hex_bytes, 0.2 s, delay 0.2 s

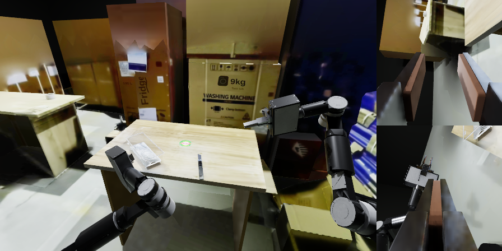R 215 288 592, -95 30 8, 31 90 30, 0. L -298 418 567, -65 21 73, 26 96 -4, 25. Base. Camera 601, 0 44 90, 100 1 0

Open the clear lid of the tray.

800800800800800800FFF800800800800800800AC484979C7EC
